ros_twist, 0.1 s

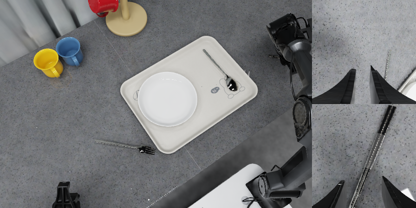R 278 -606 49, -12 -55 -83, -90 41 -14, 40. L 261 158 128, 50 -20 -84, 68 -51 53, 18. Camera 150 0 746, 30 -21 -93, -56 -83 0

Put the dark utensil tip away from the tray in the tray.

right_twist: {linear: {x: 0.000, y: -0.001, z: -0.003}, angular: {x: 0.00, y: 0.00, z: -0.06}}
right_gripper: {position: 0.040}
left_twist: {linear: {x: -0.001, y: 0.010, z: 0.002}, angular: {x: 0.01, y: -0.01, z: 0.04}}
left_gripper: {position: 0.019}
